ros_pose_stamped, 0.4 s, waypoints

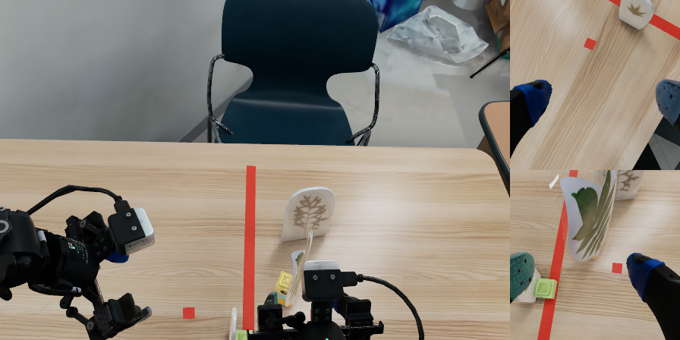R 248 -90 171, 81 8 -58, 7 -100 -3, 71. L 250 138 202, 23 -45 -86, -89 -45 0, 83. Camera -31 1 789, 63 -4 -77, -2 -100 3
right_pose: {position: {x: 0.2478, y: -0.0900, z: 0.1706}, orientation: {x: -0.888, y: -0.026, z: -0.458, w: 0.029}}
right_gripper: {position: 0.0710}
left_pose: {position: {x: 0.2503, y: 0.1382, z: 0.2024}, orientation: {x: 0.821, y: -0.508, z: 0.223, w: 0.136}}
left_gripper: {position: 0.0834}

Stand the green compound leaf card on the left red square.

right_pose: {position: {x: 0.2477, y: -0.0899, z: 0.1701}, orientation: {x: -0.888, y: -0.026, z: -0.459, w: 0.029}}
right_gripper: {position: 0.0708}
left_pose: {position: {x: 0.2508, y: 0.1445, z: 0.2072}, orientation: {x: 0.826, y: -0.501, z: 0.225, w: 0.130}}
left_gripper: {position: 0.0837}
